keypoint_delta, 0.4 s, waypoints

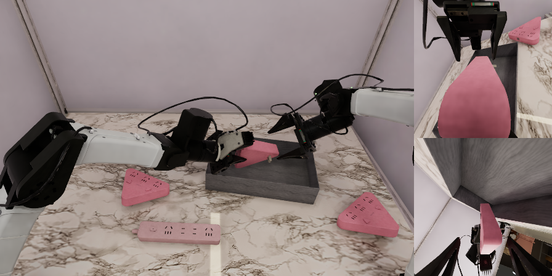R 199 494 573, -81 58 7, 23 43 -87, 78. L 99 513 550, 84 42 35, 16 43 -89, 30. Camera 632, 1 64 77, 100 -1 0

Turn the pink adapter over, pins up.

R499500499500499505502503498 L500493500497479534505504481
